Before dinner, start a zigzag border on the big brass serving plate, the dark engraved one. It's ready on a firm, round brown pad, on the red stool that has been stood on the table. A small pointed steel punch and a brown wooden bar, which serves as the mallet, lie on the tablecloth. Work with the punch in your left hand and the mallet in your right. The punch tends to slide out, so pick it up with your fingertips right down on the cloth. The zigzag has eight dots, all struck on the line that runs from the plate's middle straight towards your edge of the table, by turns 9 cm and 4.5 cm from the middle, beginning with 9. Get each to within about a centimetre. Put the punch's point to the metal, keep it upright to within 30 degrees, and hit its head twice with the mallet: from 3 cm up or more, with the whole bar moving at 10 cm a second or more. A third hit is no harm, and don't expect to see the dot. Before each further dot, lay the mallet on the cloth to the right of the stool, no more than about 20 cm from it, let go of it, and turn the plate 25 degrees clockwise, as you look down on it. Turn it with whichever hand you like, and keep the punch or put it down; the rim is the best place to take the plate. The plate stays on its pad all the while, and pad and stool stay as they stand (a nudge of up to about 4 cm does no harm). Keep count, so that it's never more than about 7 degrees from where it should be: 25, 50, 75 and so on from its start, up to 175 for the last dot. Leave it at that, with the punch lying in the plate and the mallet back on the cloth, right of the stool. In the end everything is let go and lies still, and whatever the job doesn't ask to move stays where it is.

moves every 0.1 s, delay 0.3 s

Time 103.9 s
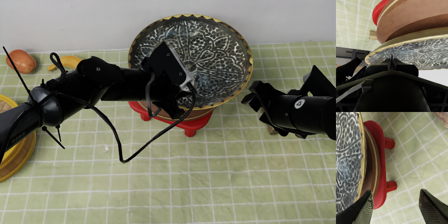C559 R549637333470578554578553467052 L514630341575557535458501591005

R537544529503472470500
R530531524504479478500
R519514518504488487500
R511503513504494493500
R506498509503498497500
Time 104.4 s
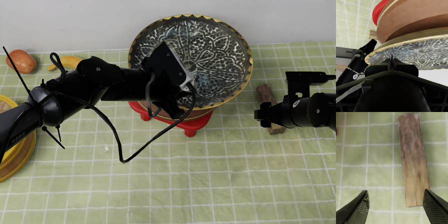C559 R566663344490588546599505512059 L514630341575557535458501591005

R505497507
R505497507
R505497506
R504498505
R503499503
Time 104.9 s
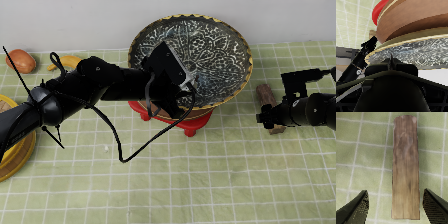C559 R568664346492588547599500517059 L514630341575557535458501591005

R501500502
hold
hold
hold
hold
